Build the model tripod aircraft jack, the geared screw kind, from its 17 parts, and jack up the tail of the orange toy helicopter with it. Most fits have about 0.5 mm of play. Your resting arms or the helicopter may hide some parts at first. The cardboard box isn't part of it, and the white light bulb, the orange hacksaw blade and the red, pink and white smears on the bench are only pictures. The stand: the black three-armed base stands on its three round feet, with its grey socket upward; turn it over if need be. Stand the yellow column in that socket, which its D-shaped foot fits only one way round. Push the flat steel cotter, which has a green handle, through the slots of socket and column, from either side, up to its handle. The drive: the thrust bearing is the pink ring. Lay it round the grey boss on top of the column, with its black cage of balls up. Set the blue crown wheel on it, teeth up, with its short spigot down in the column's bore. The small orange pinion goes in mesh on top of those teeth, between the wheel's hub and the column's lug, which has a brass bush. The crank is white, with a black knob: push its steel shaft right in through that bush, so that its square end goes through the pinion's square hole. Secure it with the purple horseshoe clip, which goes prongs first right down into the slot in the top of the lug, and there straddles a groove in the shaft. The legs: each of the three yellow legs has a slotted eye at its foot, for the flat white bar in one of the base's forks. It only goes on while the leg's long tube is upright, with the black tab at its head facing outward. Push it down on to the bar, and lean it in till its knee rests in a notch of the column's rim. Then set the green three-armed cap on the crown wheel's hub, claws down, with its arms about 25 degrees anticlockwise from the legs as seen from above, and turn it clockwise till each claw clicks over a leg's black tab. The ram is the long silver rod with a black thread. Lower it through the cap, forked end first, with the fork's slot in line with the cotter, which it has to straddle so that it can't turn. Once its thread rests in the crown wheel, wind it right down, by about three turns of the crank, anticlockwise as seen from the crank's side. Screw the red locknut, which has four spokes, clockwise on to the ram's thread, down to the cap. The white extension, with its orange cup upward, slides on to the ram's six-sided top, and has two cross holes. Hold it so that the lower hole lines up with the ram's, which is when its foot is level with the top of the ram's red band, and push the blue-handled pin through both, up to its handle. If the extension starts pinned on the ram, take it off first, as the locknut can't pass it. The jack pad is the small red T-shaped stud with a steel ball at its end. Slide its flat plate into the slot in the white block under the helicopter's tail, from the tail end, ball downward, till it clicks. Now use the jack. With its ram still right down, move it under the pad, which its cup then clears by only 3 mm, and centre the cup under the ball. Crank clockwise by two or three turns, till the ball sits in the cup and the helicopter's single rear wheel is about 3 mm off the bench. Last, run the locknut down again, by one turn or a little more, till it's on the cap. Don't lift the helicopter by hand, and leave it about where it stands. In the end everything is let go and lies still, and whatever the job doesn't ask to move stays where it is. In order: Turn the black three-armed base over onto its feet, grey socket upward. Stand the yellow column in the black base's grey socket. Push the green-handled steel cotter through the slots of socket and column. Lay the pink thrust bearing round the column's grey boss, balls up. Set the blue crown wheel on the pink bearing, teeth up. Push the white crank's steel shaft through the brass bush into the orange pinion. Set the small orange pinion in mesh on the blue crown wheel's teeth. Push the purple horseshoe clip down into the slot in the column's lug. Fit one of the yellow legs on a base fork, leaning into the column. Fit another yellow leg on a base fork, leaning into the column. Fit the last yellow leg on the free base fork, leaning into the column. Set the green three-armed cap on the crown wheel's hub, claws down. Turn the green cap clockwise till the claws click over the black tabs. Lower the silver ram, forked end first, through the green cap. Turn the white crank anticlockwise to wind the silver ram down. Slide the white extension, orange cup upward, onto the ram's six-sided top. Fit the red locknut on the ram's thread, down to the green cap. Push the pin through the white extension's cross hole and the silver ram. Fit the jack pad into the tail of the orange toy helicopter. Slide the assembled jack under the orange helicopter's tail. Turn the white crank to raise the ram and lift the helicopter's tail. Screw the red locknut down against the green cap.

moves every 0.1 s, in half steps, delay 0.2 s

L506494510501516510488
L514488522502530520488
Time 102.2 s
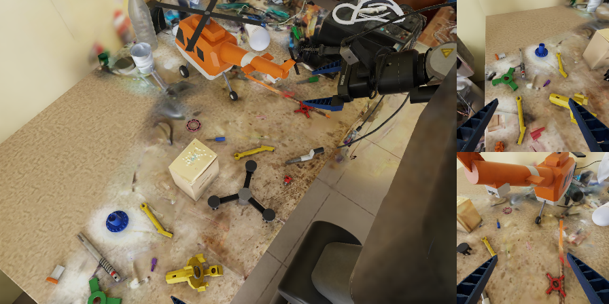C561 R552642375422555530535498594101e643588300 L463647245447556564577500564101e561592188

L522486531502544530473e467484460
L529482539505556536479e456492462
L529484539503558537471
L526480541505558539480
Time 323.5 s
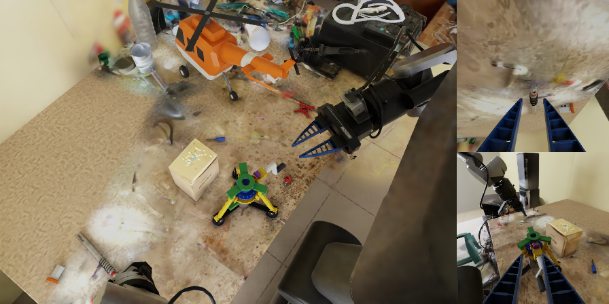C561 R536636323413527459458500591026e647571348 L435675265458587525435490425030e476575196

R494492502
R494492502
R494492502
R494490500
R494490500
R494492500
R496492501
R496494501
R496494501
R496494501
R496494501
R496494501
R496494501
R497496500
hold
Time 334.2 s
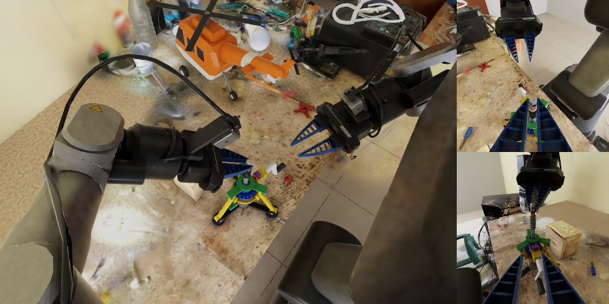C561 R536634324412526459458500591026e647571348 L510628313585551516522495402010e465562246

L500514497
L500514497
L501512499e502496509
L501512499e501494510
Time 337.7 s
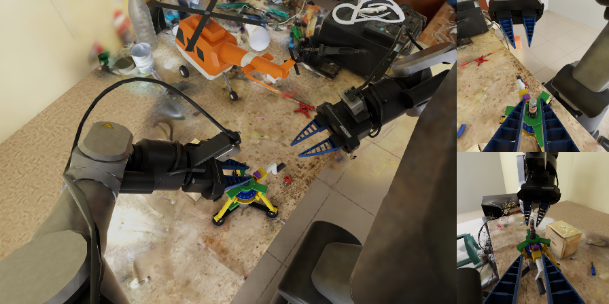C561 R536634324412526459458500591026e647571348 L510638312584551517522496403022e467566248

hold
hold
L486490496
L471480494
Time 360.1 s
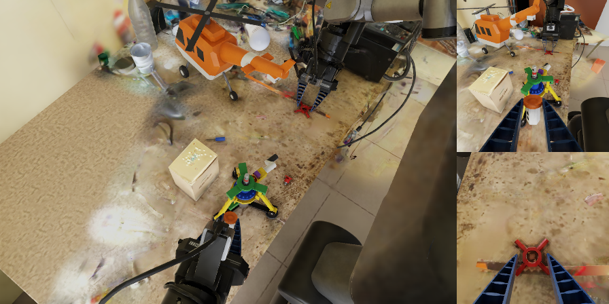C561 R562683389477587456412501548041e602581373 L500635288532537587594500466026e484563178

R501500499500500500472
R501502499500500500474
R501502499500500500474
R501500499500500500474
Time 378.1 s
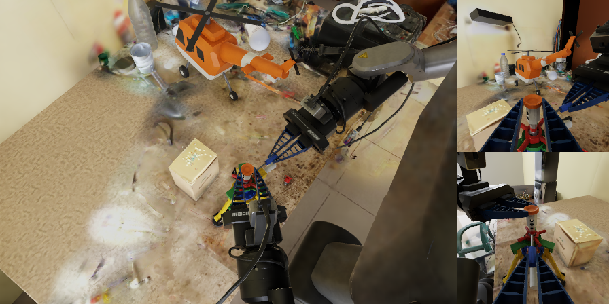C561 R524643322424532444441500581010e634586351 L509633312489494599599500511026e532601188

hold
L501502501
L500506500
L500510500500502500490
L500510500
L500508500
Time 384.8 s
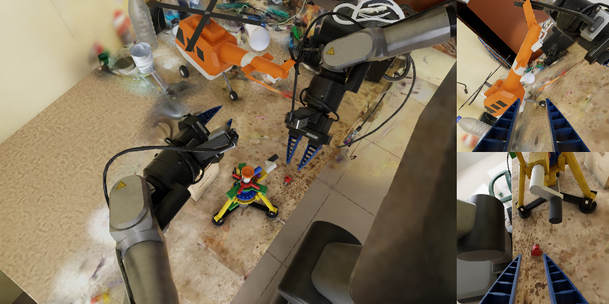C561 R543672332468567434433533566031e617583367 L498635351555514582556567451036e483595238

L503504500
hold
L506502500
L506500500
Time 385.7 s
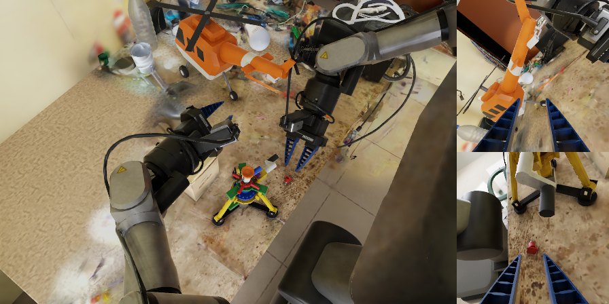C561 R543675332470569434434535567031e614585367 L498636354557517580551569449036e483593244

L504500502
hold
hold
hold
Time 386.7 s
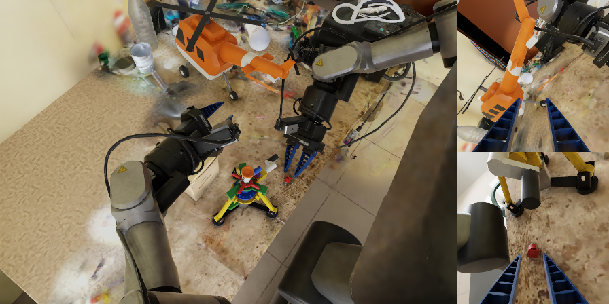C561 R542679329468564430447549569031e611589364 L498636354557517580551570449036e484593244

R495506494500500500468
R497504497499500501468
R499502501500502500482
R500502500500502500483
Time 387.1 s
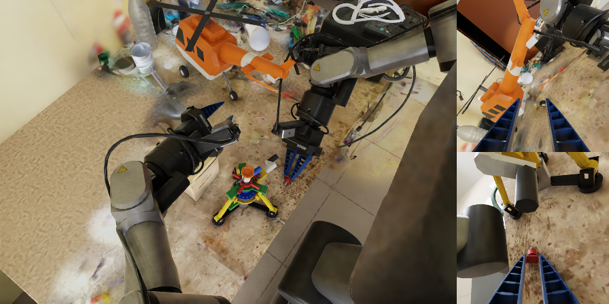C561 R541681327468563430448550569018e610591363 L499636354557517580551570449036e484593244

R500500500501500501483
R501502501500500500483
hold
hold
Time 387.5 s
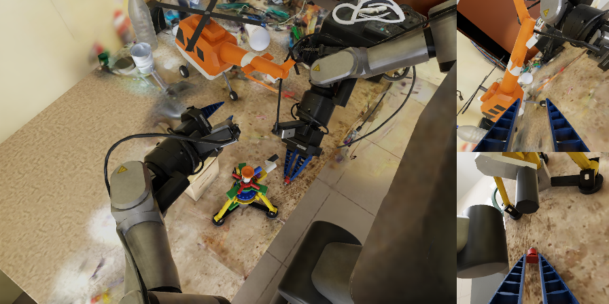C561 R541681327467563430448550569018e610591363 L499636354557517580551570449036e484593244

hold
hold
R502484509508502506490
R506466516515504511490
R525464537534512523490
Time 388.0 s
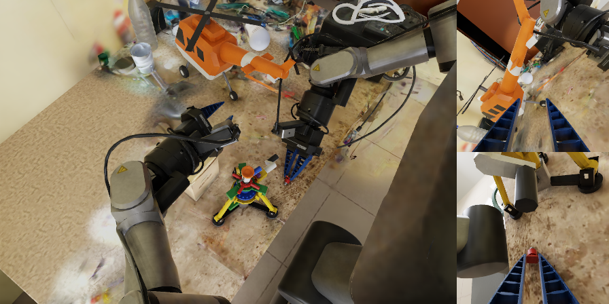C561 R541681328467564430447549570017e612590363 L499636354557517580551570449036e484593244

R536474553552516534490
R553480557556520533490
R550480557556522533490
R554488561555532526490
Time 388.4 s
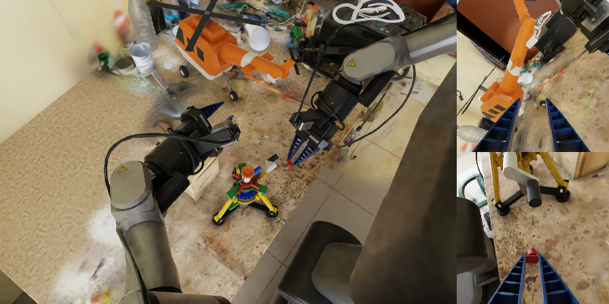C561 R544675338448572455448515584017e628579363 L499636354557517580551570449036e484593244

R557494567551542519490e576478422
R534490545533538516490
R536500556532542506490e510488496
R558514569530556495490e488480540
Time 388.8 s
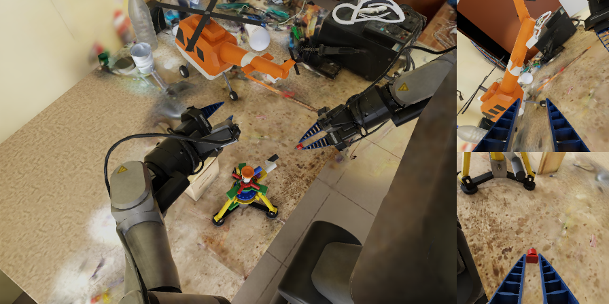C561 R551672350430571493466474590017e644572351 L499636354557517580551570449036e484593244

R556520584536566489490e470494569
R566522605543588488490e462518563
R582526625548606484490e452534569
R595528635548618484490e442546597
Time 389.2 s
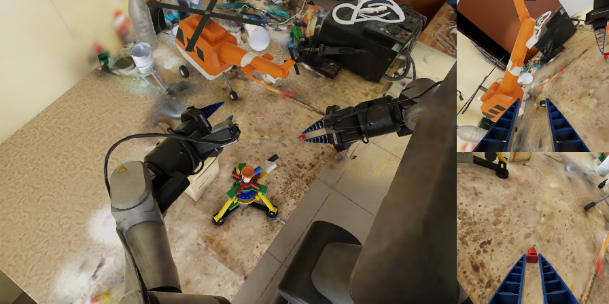C561 R555673357430569519486461591017e648581325 L499636354557517580551570449036e484593244

R598528608535606485490e456528670
R584528570525584486490e498510751
R532512527516546491490e561486822
R499498508516526491490e593476846
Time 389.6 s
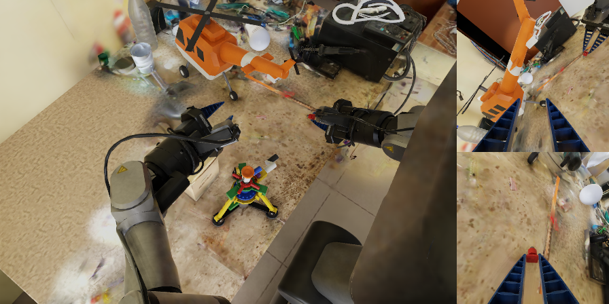C561 R565677376452563561525442578017e631594290 L499636354557517580551570449036e484593244

R495498497515524490490e596474843
R495498497515524490490e596472843
R495500497515522490490e596472843
R495500497513522488490e596472843
R495500494513522488490e596472843
R495500494513522488490e596472843
R495500494513522488490e596472843
R495500494513522488490e596472843
R495500494513522488490e596472843
R495500494513522488490e596472843
R495500494513522488490e596472843
R518502511499486501490
R534506523497470503490
R547514520502474493490
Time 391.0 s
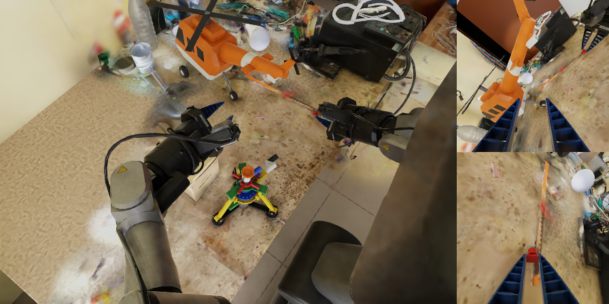C561 R570678381457562566533443575017e629595289 L499636354557517580551570449036e484593244

R540518512505486488490
R520518501503494492490
R510516499
R501508499
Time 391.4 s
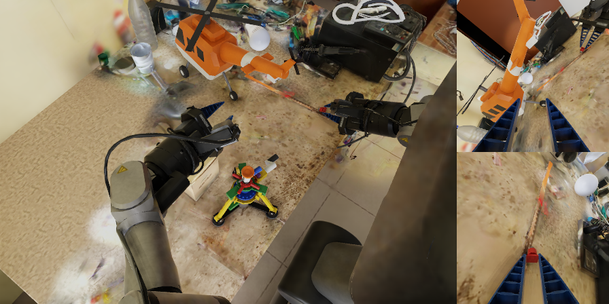C561 R577680385450562560521441578017e640591302 L499636354557517580551570449036e484593244

R500504497
R500502497
R500502497
R500502497
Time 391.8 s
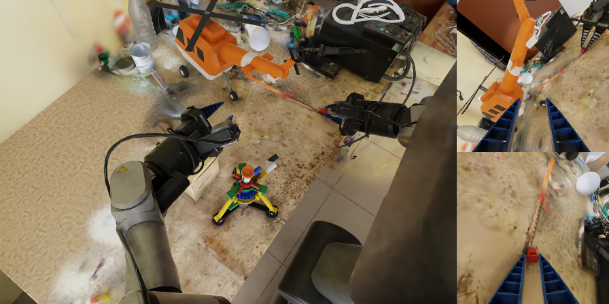C561 R577681385450562560520440578017e640592302 L499636354557517580551570449036e484593244

R500502497
hold
hold
R500502500500500500514
R500502500500500500507
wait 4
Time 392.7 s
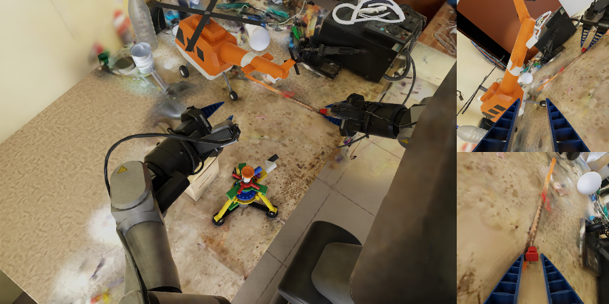C561 R577681385450562560520440578024e640592302 L499636354557517580551570449036e484593244

hold
R503492495
R508484491
R511478485481490488500
R512474481459478475500
R501466489459458469500
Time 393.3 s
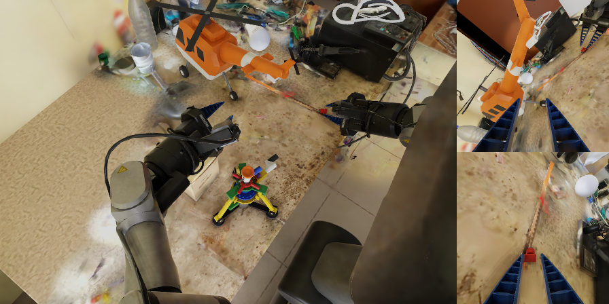C561 R577679384449561561520440577024e641591302 L499636354557517580551570449036e484593244

R495474488462444467500e526382720
R492480494472436469500e472378722
R486478499479430473500
R488488495486434478500
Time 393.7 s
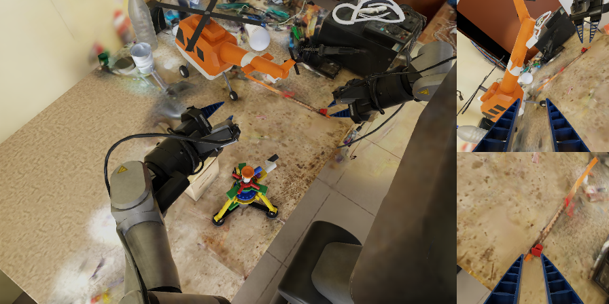C561 R578675380454586522483467593024e651569339 L499636354557517580551570449036e484593244

R501492513495458486500
R503496516498468489500
R499494511496468490500e476494518
R490492509492450491500e491520502
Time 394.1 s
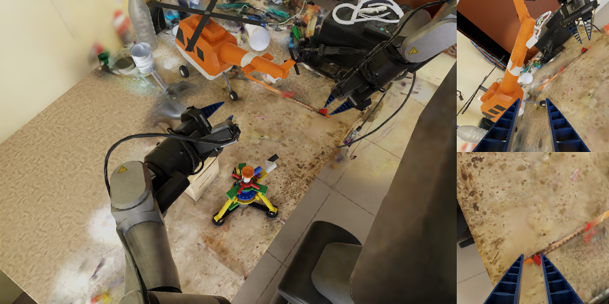C561 R576672379462592497445480581024e635551370 L499636354557517580551570449036e484593244

R488494508491438492500
R490496509495460497500
R484494512499492501500
hold
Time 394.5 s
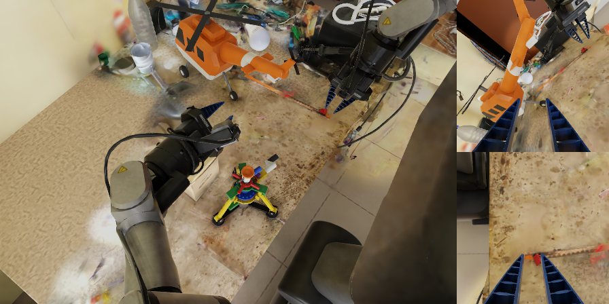C561 R576672380473594481419488558024e632553372 L499636354557517580551570449036e484593244

hold
hold
hold
hold
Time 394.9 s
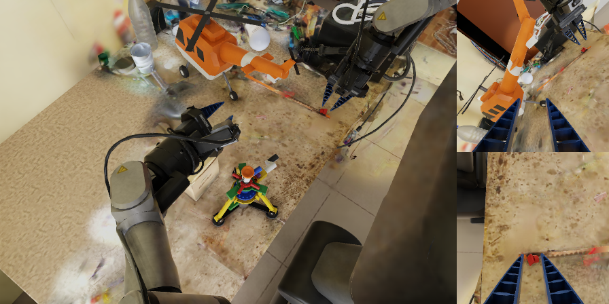C561 R575671381473594480418488556024e631554372 L499636354557517580551570449036e484593244

hold
R499500501499482499500
R499502501497466500500
R491502508496452498500
R491502511495440497500
R486502515493436498500
R486504515493436498500
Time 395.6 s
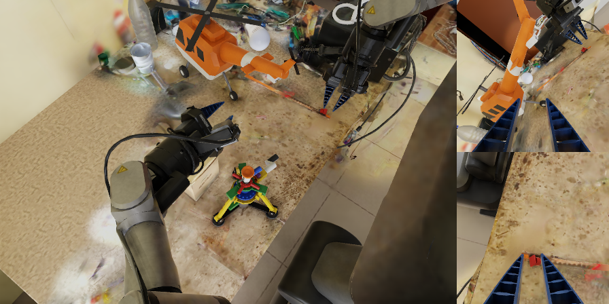C561 R576672381482594470405492531024e627560373 L499636354557517580551570449036e484593244

R486506515493436498500
R485508516492436497500
R486512518490438495500
R483514517489438494500
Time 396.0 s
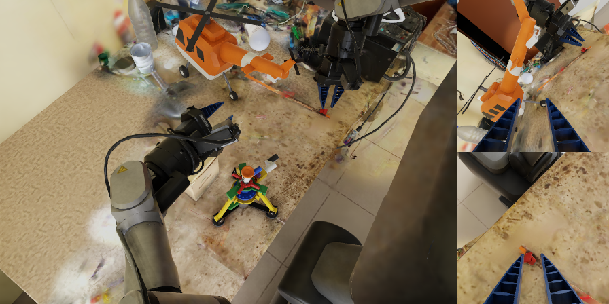C561 R576673383502592460401495484024e615569376 L499636354557517580551570449036e484593244

R486516518489436494500
R483516517489436494500
R486512515492450494500
R488508511496464496500
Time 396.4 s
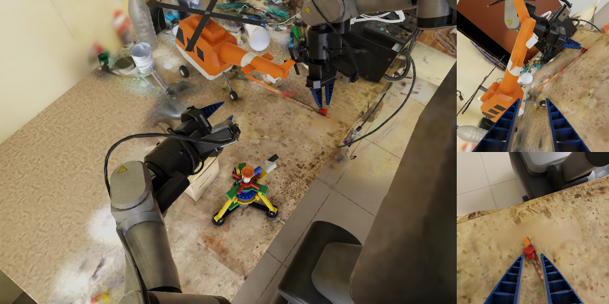C561 R575676386525588459420496441024e596577376 L499636354557517580551570449036e484593244

R497504508497482497500e463496498
Re483492502
R502498509
hold
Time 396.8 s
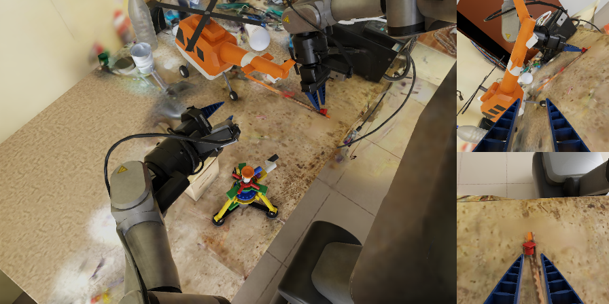C561 R573678387536585462434495425024e583579374 L499636354557517580551570449036e484593244

hold
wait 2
R504516496506502500500
R510530491511504501500
R519528486
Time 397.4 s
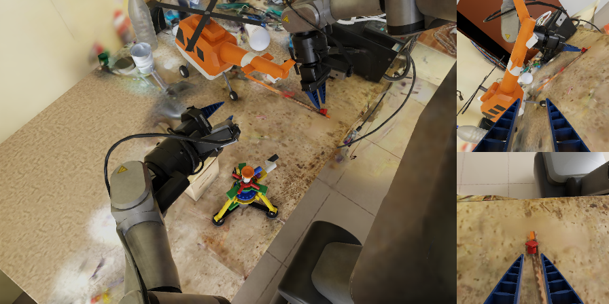C561 R573678388536586463434496425024e583579375 L499636354557517580551570449036e484593244

R519520488
R510512496500500500476
R506506498500500500476
R504502499499500499488e494494502
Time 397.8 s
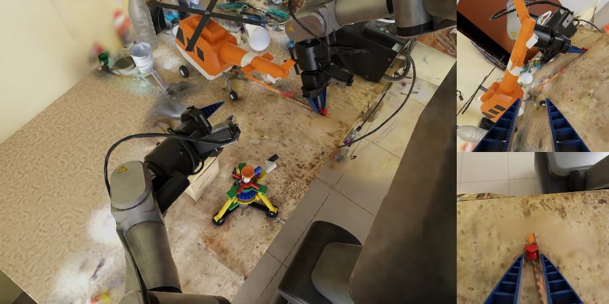C561 R574683387535587466433499426019e587579375 L499636354557517580551570449036e484593244

R504502499499500499488e494494502
R504502502500498500488
R503502500
hold
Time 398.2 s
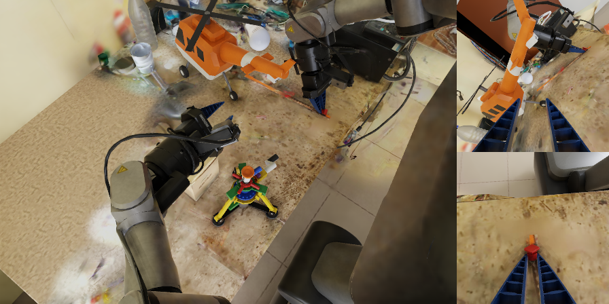C561 R575683386535587466432498426013e586579375 L499636354557517580551570449036e484593244

R504502499
R504502499
R504502499
R504502499
R504502499
R503502497
R503502497
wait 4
R506480498499506501490
R510456494497510505490
R513422497489534515490
